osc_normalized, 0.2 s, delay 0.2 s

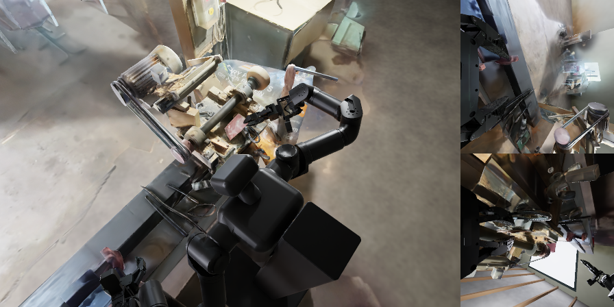R 313 -370 329, 57 76 -33, 2 38 92, 29. L 269 440 316, 74 -33 -58, -39 -92 2, 95. Camera -164 311 1467, 32 -38 -87, -76 -65 0

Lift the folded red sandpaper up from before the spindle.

[0.000, 0.000, 0.000, 0.000, 0.000, 0.000, 1.00, 0.000, 0.000, 0.000, 0.000, 0.000, 0.000, -1.00]
